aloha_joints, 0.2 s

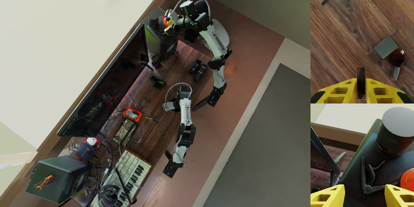R joints -11 122 149 -69 -18 -18, 523 -362 371, 76 18 -62, 25 -97 3, 41. L joints -62 126 103 -77 -20 -112, 234 -1 76, 23 32 -92, 76 -65 -4, 8. Camera 221 236 1251, 11 -17 -98, -83 -55 0
[-1.081, 2.203, 1.795, -1.344, -0.353, -1.958, 0.08, -0.196, 2.125, 2.599, -1.197, -0.320, -0.316, 0.44]

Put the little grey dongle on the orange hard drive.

[-1.079, 2.189, 1.821, -1.354, -0.339, -1.955, 0.00, -0.196, 2.125, 2.599, -1.197, -0.320, -0.316, 0.44]
